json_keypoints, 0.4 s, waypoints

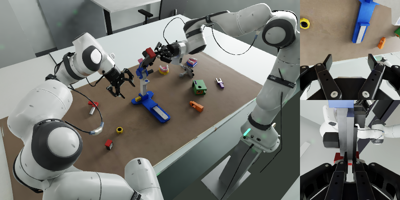R 488 4 364, -12 97 21, -88 0 -47, 9. L 452 193 233, -32 -41 -86, 19 -91 36, 78. Camera -175 522 868, 57 -42 -70, -59 -81 0
{"right": {"points": [502.1, -112.7, 338.4, 501.1, 3.7, 370.9, 475.1, 3.6, 357.1]}, "left": {"points": [490.9, 241.5, 335.4, 461.8, 148.0, 250.4, 442.8, 237.4, 215.1]}}

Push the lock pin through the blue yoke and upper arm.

{"right": {"points": [526.3, -110.5, 344.4, 527.3, 6.0, 374.8, 508.3, 6.1, 368.6]}, "left": {"points": [491.0, 241.5, 335.3, 461.8, 148.0, 250.4, 442.8, 237.5, 215.1]}}
